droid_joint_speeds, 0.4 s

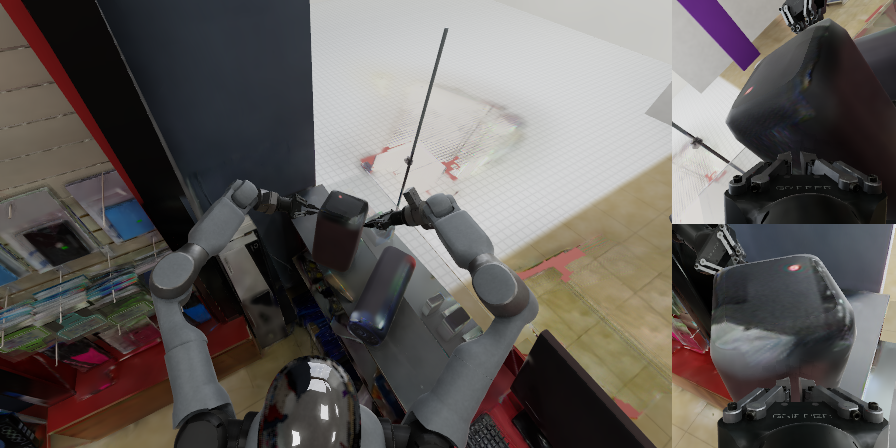R joints -125 -61 65 60 108 -20 -53, 682 -126 246, 30 70 -65, 84 -52 -18, 10. L joints 145 59 -96 -46 -62 -21 56, 733 53 253, 28 -81 -50, -83 6 -56, 11. Camera -64 -28 1143, 64 1 -77, 4 -100 2

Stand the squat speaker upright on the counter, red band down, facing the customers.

[0.01, 0.03, -0.01, 0.02, -0.01, 0.00, -0.04, 0.88, 0.00, -0.01, -0.01, -0.02, -0.01, -0.02, 0.04, 0.88]
